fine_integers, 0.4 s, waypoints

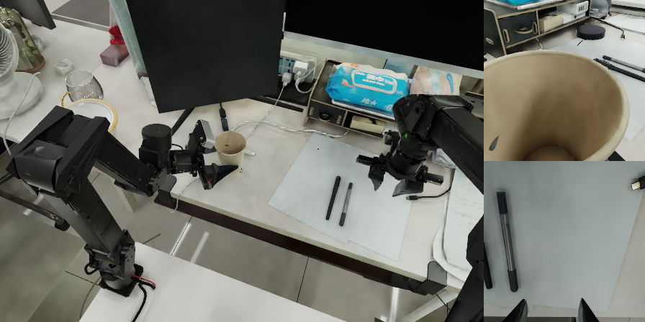R 358 -182 107, 3 2 -100, 1 -100 -2, 34. L 327 185 100, 61 -76 -21, -78 -62 -2, 64. Camera -137 -28 726, 58 23 -78, 36 -93 0
35800,-18189,10652,-31243,-216,-452,3432,32650,18477,9954,18865,-9244,15343,6431

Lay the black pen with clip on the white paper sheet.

36016,-18272,10589,-31216,-464,-633,3442,32901,33675,12728,20971,-7164,16946,6194
